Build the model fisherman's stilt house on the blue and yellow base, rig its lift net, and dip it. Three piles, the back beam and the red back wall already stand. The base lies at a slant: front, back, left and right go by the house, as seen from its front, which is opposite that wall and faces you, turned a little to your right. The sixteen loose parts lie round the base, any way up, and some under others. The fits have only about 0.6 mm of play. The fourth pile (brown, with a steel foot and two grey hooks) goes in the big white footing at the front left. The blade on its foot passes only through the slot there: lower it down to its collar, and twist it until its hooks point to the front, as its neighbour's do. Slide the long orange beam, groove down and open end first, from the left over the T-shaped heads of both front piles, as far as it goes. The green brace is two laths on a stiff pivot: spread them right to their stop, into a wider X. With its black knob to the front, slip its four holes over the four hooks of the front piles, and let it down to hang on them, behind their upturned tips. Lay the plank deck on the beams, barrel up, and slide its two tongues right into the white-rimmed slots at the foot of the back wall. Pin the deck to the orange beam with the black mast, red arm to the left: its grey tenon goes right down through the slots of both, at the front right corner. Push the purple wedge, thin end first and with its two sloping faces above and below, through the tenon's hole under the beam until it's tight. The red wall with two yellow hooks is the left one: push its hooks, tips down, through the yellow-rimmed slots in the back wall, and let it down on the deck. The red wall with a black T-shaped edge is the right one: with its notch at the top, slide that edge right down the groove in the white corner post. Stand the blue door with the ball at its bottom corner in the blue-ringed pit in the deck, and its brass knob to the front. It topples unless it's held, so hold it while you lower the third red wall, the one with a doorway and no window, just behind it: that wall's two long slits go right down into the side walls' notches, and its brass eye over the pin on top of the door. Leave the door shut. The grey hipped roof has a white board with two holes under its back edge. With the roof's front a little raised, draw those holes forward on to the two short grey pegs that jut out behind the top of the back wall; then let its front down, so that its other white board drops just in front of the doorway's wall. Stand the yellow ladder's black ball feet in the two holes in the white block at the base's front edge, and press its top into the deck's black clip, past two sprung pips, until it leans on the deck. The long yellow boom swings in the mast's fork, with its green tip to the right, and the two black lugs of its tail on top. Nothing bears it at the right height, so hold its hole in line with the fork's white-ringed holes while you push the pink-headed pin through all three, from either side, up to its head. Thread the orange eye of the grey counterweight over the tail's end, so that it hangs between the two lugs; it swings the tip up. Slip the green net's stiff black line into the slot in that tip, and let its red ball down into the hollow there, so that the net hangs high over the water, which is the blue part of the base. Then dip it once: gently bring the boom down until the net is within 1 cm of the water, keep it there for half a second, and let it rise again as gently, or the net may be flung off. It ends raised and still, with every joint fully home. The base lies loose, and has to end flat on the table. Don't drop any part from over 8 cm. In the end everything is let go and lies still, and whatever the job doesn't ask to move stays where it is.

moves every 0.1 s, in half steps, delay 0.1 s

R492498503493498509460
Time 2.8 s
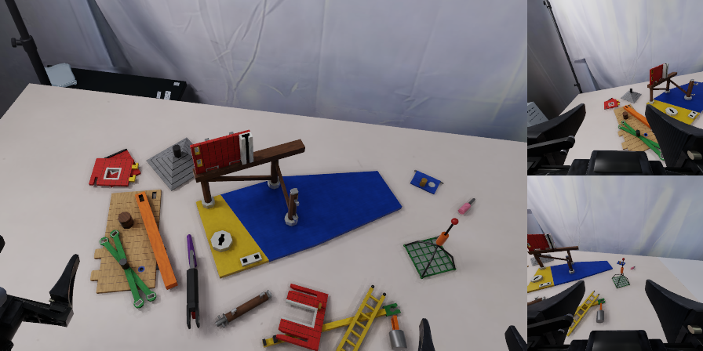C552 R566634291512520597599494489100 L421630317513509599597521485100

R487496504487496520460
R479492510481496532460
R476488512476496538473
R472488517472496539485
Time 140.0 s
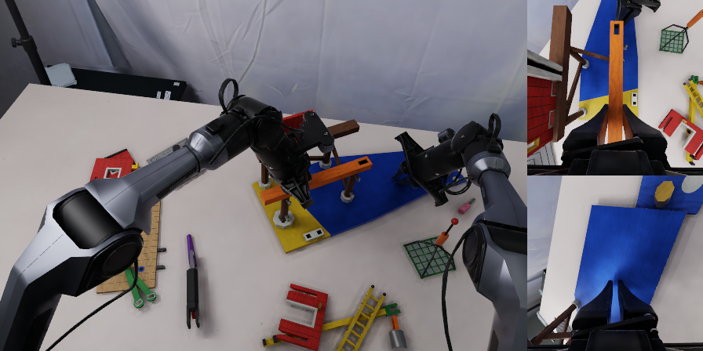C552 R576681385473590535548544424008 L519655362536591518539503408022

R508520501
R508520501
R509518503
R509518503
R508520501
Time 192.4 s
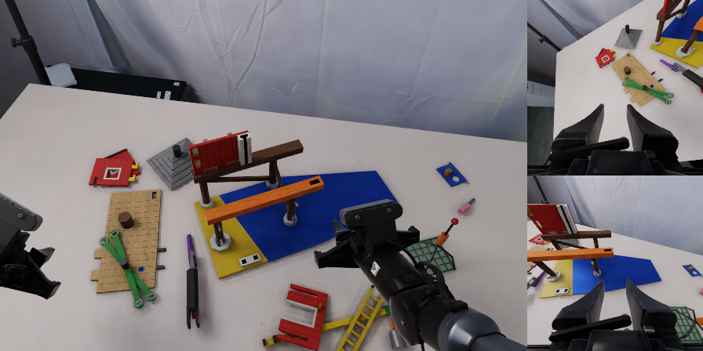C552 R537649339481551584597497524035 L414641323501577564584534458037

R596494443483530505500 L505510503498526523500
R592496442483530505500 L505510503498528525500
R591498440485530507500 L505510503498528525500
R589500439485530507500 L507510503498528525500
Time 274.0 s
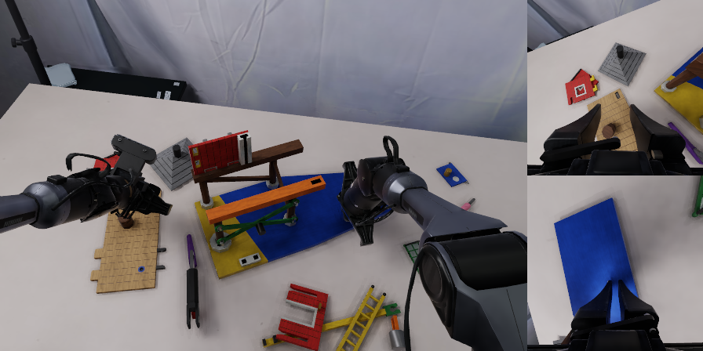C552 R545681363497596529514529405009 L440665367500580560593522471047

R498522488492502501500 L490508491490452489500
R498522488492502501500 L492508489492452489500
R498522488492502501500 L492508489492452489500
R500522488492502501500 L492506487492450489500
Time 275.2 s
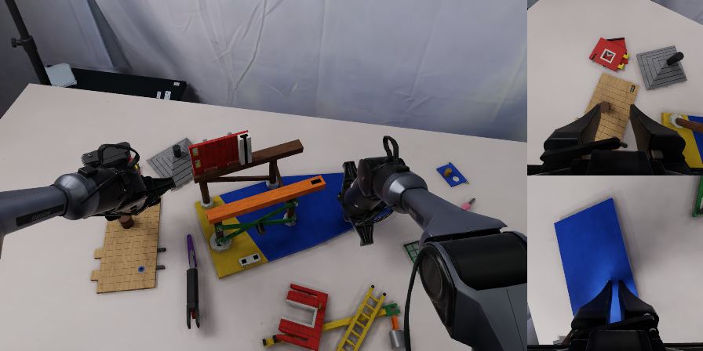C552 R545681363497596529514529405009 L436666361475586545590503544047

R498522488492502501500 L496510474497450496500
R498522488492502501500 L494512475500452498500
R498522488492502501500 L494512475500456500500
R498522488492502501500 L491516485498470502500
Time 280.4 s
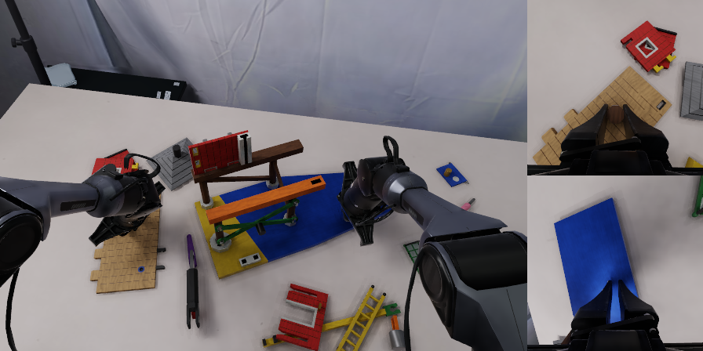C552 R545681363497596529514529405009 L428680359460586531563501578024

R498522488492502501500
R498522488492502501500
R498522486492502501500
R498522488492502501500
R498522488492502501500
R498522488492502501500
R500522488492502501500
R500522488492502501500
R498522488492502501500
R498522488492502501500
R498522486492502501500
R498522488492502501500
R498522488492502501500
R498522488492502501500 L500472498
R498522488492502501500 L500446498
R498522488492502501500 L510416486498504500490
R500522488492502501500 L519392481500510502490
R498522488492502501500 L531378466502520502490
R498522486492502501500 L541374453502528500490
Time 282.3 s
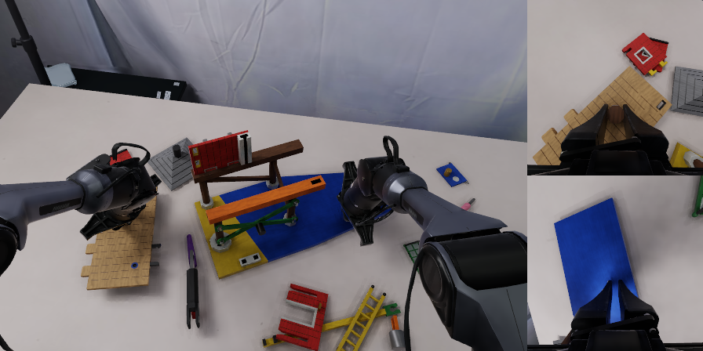C552 R545681363497596529514529405009 L429669356460586531565502576024

R498522488492502501500 L549378441500536500490
R498522488492502501500 L548386435498540500490
R498522488492502501500 L550400437496544501490
R498522488492502501500 L551410443498546498490
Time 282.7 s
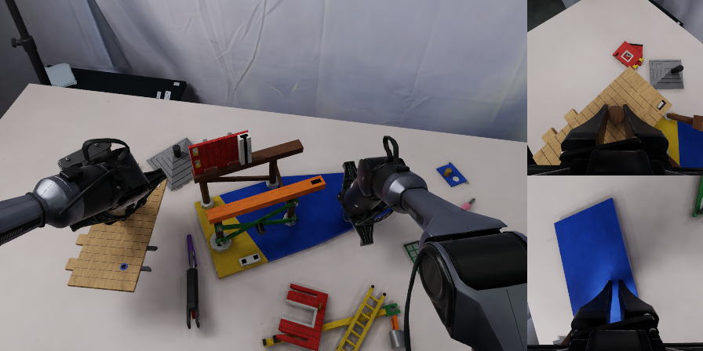C552 R545681363497596529514529405009 L436650348467586539578502562024

R498522488492502501500 L553420455498548498490
R498522488492502501500 L559424462500548498490
R500522488492502501500 L564430471502550498490
R500522488492502501500 L567434477501550496490
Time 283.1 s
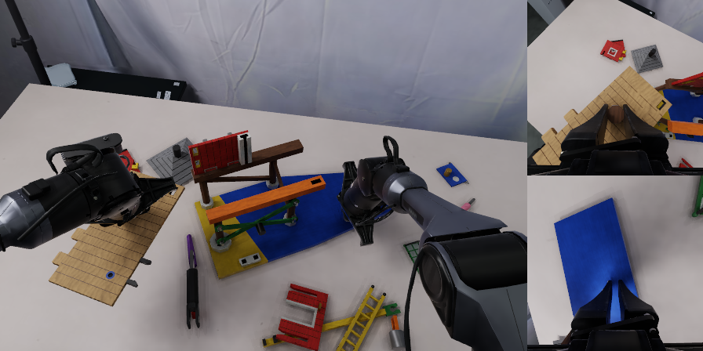C552 R545681363497596529514529405009 L444639341477587544592504540024

R498522488492502501500 L575438486501548496490
R498522486492502501500 L580442493501548496490
R498522486492502501500 L587446500503548495490
R498522488492502501500 L590452507503546495490
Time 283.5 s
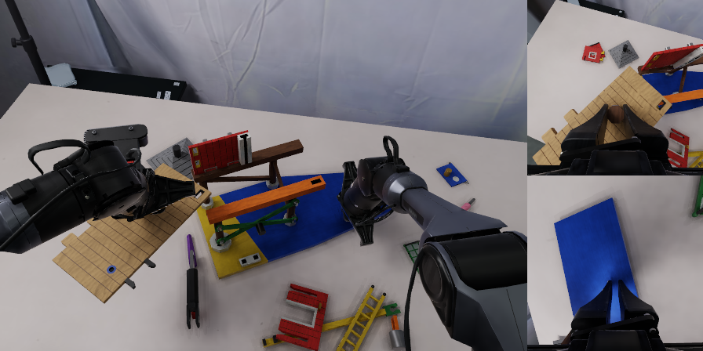C552 R545681363497596529514529405009 L455632339490587548599503515024

R498522488492502501500 L576466508503536495490
R498522488492502501500 L579472511503532495490
R498522488492502501500 L586476518503532495490
R498522488492502501500 L593474521505534495490
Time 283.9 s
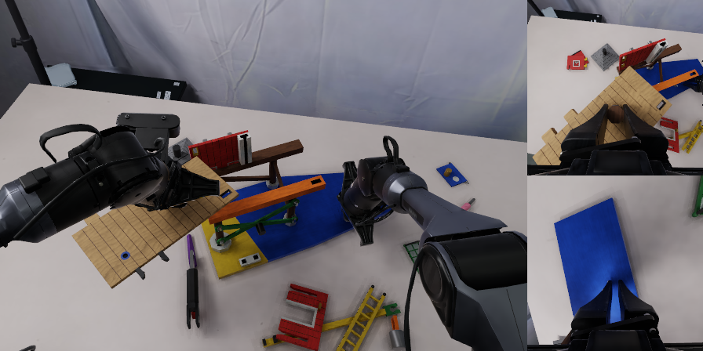C552 R545681363497596529514529405009 L467628341499587549600504497024

R498522488492502501500 L597480524505534493490
R500522488492502501500 L598486528505532493490
R498522488492502501500 L600488530505530493490
R498522488492502501500 L599496532505528493490
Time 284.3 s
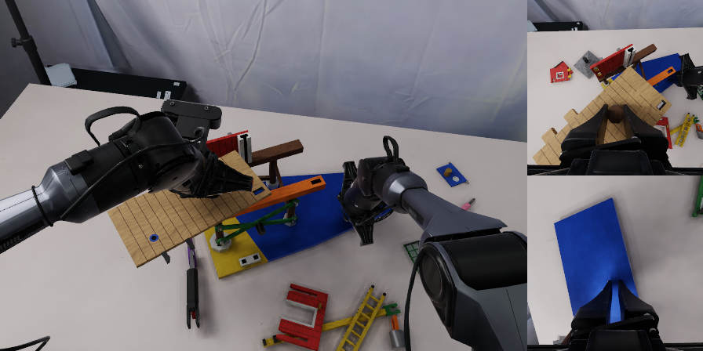C552 R545681363497596529514529405009 L480628345506587549598504481024

R498522488492502501500 L597502533505526491490
R498522488492502501500 L595504535505524491490
R498522488492502501500 L590512540505520491490
R498522488492502501500 L582518543505518491490
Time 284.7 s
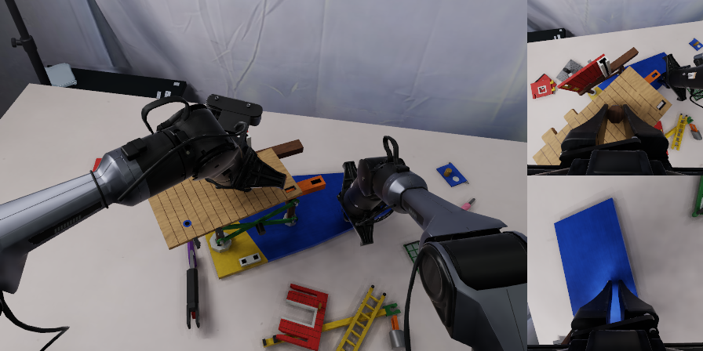C552 R545681363497596529514529405009 L493632351513587548595503470024

R498522488492502501500 L576522544505516491490
R498522488492502501500 L564526542503512493490
R500522488492502501500 L551524538503510493490
R500522488492502501500 L538518536503508493490
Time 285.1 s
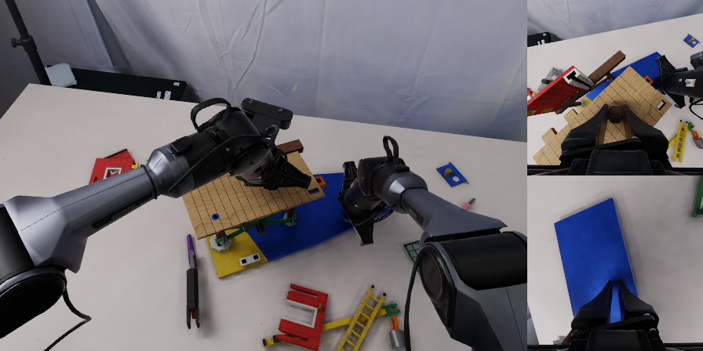C552 R545681363497596529514529405009 L503641357516587546593503463024

R498522488492502501500 L534510531505506491490
R498522488492502501500 L526496522505504491490
R498522486492502501500 L519492517505504493490
R498522488492502501500 L513490516505502493490
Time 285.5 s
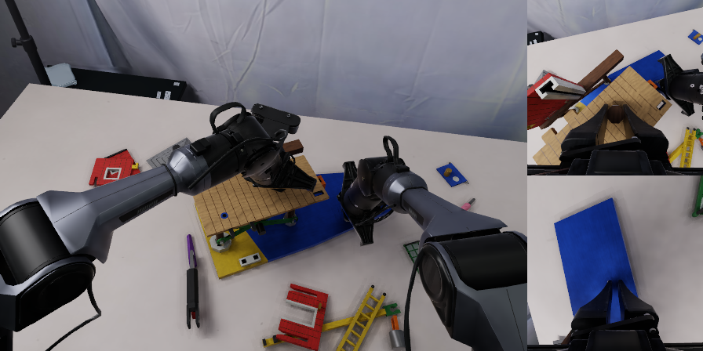C552 R545681363497596529514529405009 L506647361516588545592503461024

R498522488492502501500 L509490517505502493490
R498522488492502501500 L507492517505502493490
R498522488492502501500 L507494515505502495490
R498522488492502501500 L504496513503502495490
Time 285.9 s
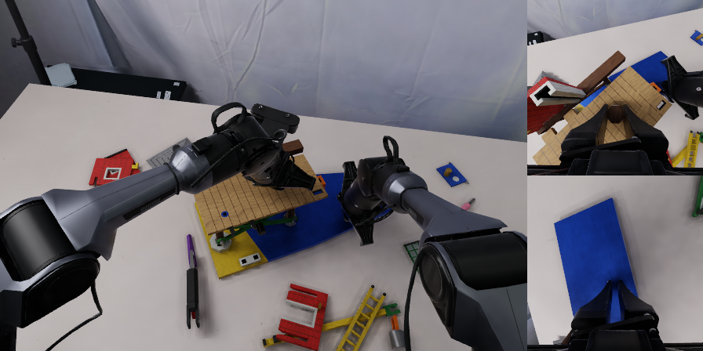C552 R545681363497596529514529405009 L506648363517587546592503461024

R498522488492502501500 L506494509
R498522488492502501500 L507494507
R498522488492502501500 L507494505
R498522488492502501500 L507492505
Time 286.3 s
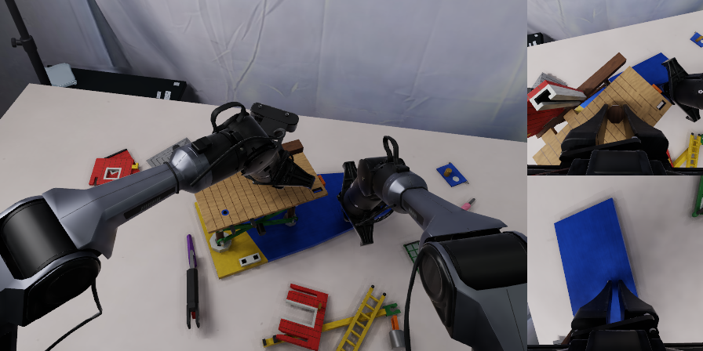C552 R545681363497596529514529405009 L506648364517587546592502461024

R500522488492502501500 L509492505503502495490
R500522488492502501500 L509492507503502493490
R498522488492502501500 L509492507501502494490
R498522488492502501500 L507492503
R498522488492502501500 L506492501
R498522488492502501500 L506490501
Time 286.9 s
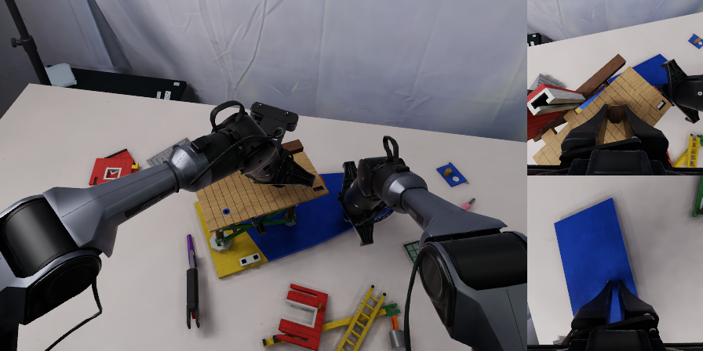C552 R545681363497596529514529405009 L506649365519587546592501461024

R498522488492502501500 L506492501
R498522488492502501500 L506492501
R498522488492502501500 L504492501
R498522488492502501500 L504492501
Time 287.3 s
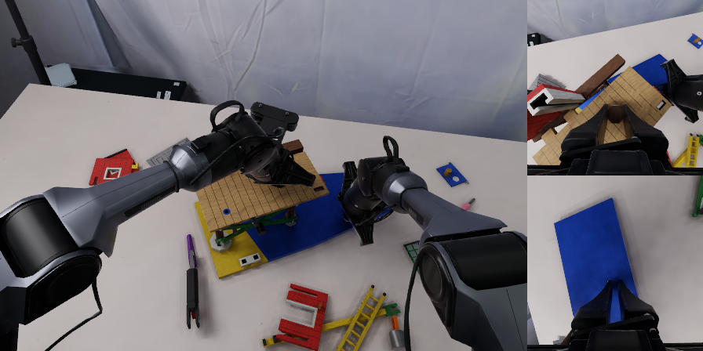C552 R545681363497596529514529405009 L507649365519587546592501460024

R498522488492502501500 L502492502
R498522488492502501500 L502494502
R498522488492502501500 L502496500
R498522488492502501500
R500522488492502501500
R498522488492502501500
R498522488492502501500 L501500504502502500490
R498522488492502501500 L502504510
R498522488492502501500 L496504515
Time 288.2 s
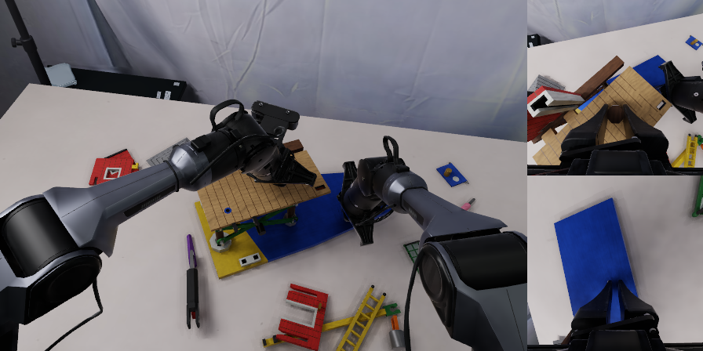C552 R545681363497596529514529405009 L507648365520586546592500460024

R498522488492502501500 L493506517
R498522488492502501500 L491506520
R498522488492502501500 L491506520
R498522488492502501500 L490506516
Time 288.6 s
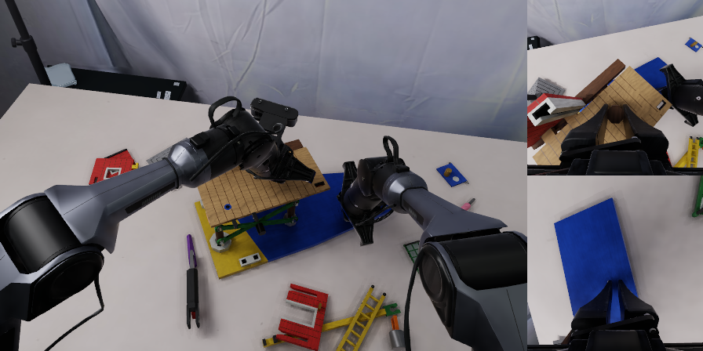C552 R545681363497596529514529405009 L507648367521586547592500460024

R498522488492502501500 L490502516
R498522488492502501500 L491502518
R498522488492502501500 L492502515
R498522488492502501500 L495502509
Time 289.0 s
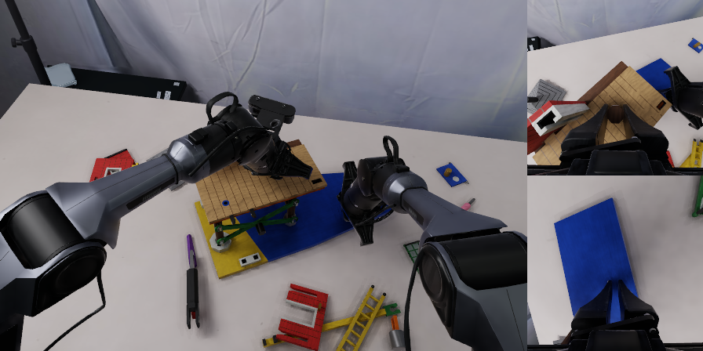C552 R545681363497596529514529405009 L506649370521586547592500460024

R500522488492502501500 L495502507
R500522488492502501500 L495502507
R498522488492502501500 L497502505
R498522486492502501500 L497502505
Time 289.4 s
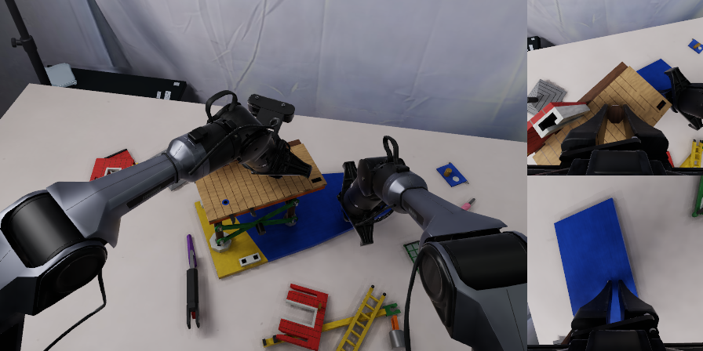C552 R545681363497596529514529405009 L506649370521586546592500460024

R498522486492502501500 L497502505
R498522488492502501500
R498522488492502501500
R498522488492502501500
R498522488492502501500
R498522488492502501500
R500522488492502501500
R498522488492502501500
R498522488492502501500 L500500500500500502514
R498522486492502501500 L500498500502500500513
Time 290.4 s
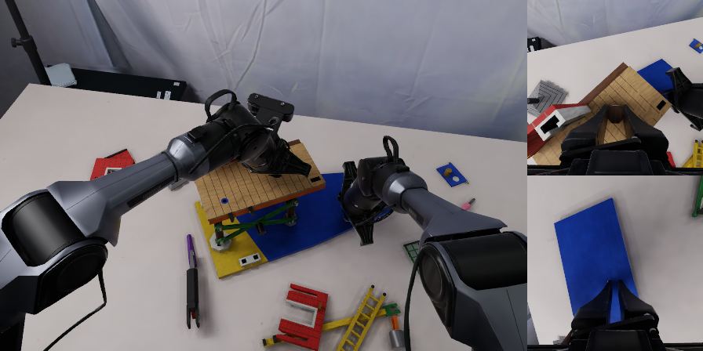C552 R545681363497596529514529405009 L506649370521586546591500459024

R498522488492502501500 L500498500500500500510
R498522488492502501500 L499502496
R502492488494502501500 L496480478
R506462489494502499500 L493458461498502500500
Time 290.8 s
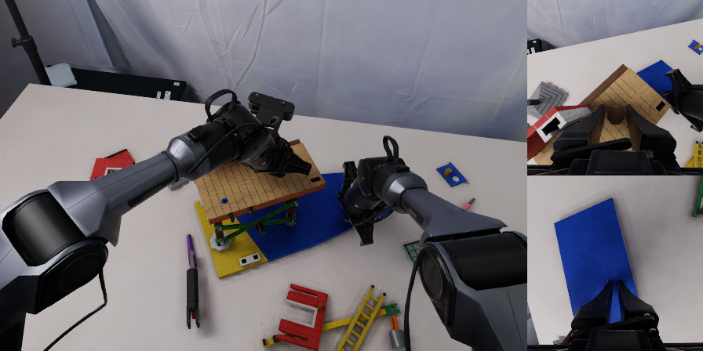C552 R545681363497596529514529405009 L506648371521586547591500459035

R511432480496502499500 L465440449
R516400475499502496500 L442430443
R512406488506502497500 L452454457
R510432498506502499500 L475480472
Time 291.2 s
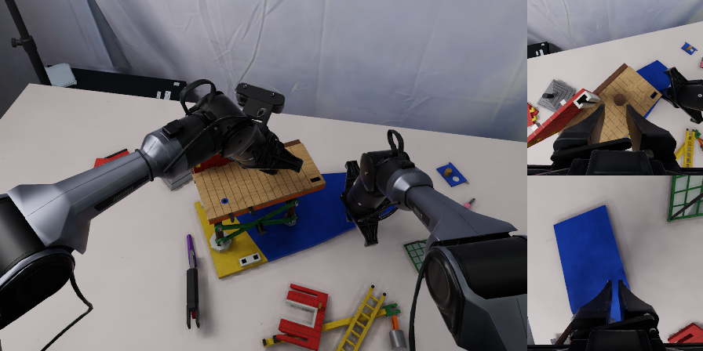C552 R546675359498597525514525404009 L501638366521585548591501459035

R508462501 L489502486494500503500
R507470503 L494510487492500503500
R505470505 L494508489494498503500
R505470505 L497506492
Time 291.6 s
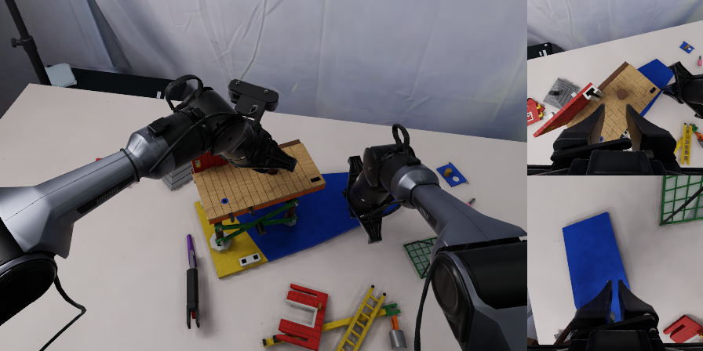C552 R547673358499597525514525404009 L499636364521585548591501458035

R503472508506502501500 L499504494
R501478508 L499502496
R501486506
R501494504
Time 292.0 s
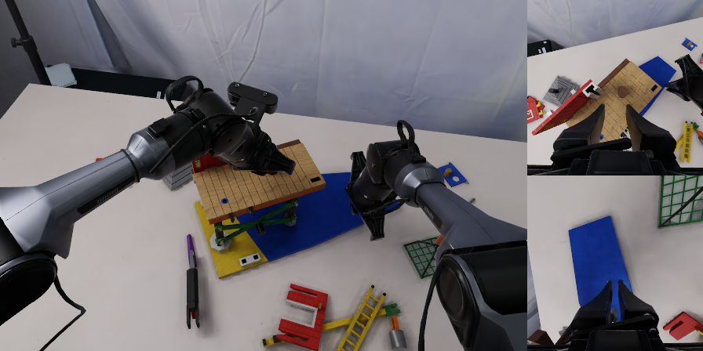C552 R547669358498596527513527404009 L498637363520586547591501458035

hold
hold
hold
hold
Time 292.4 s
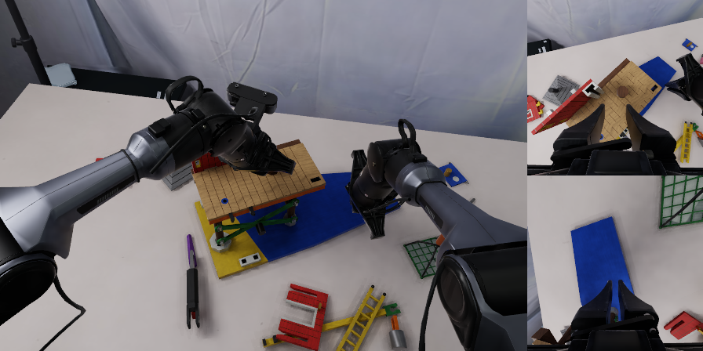C552 R547669359498596527513527405009 L498637363520586547591501459035

hold
R504474487504500497536 L476488490
R510446476509498494536 L450476480498500498500
R514428465513498492522 L435466472
R511450470507498493500 L451474484
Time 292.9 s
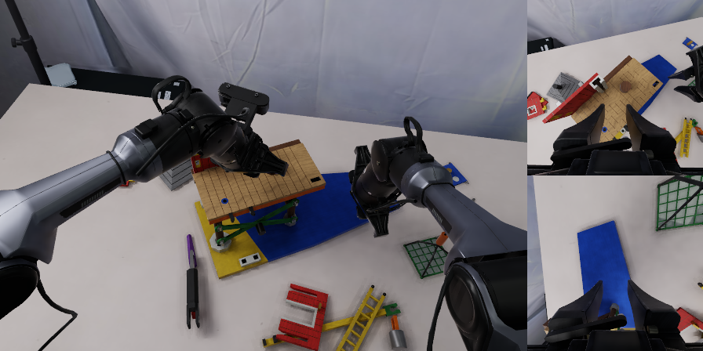C552 R548663357500595531513531406041 L493635360520586546591500459035

R509454466509496490500 L446480483
R507452458512496490500 L438484480500500500500
R508440452518494487500 L425484478
R501454469515494491500 L445484487
